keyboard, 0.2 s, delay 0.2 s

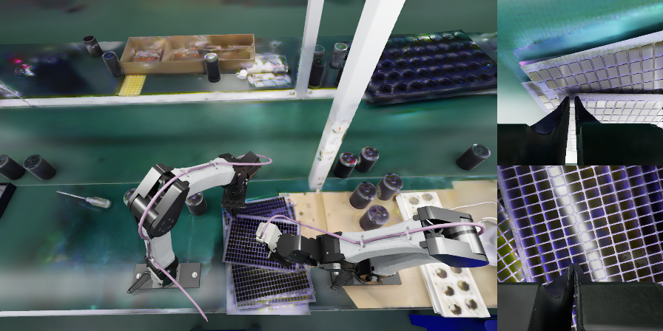R 57 861 216, -67 69 29, 40 -1 92, 0. L -66 866 355, -1 100 1, 99 2 -14, 5. Camera 892, -2 84 54, 100 2 0

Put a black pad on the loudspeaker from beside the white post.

L> a10 r18 s7 k3 j3 x5
